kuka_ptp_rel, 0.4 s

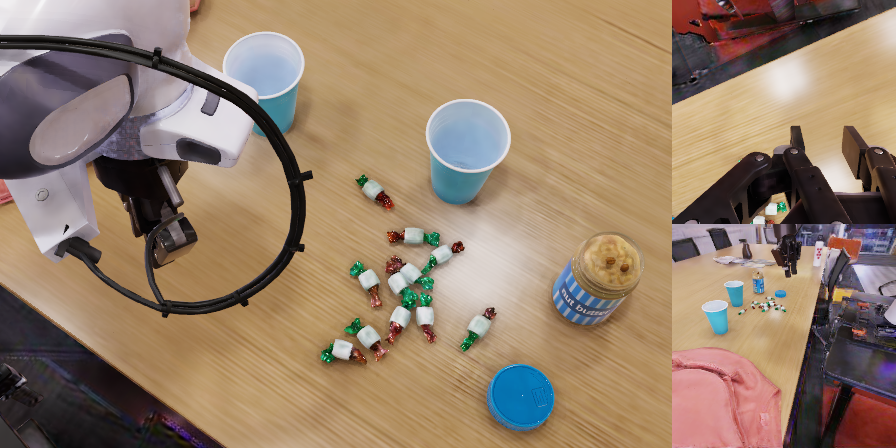R joints -2 0 4 -146 -3 136 17, 400 12 244, -19 -4 -98, 23 97 -8, 33. Camera 299 -316 921, 30 30 -91, 70 -72 0

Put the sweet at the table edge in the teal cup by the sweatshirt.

PTP_REL {A1 -1.72, A2 5.94, A3 -2.29, A4 1.50, A5 0.25, A6 6.48, A7 3.47}
GRIP(33.9)
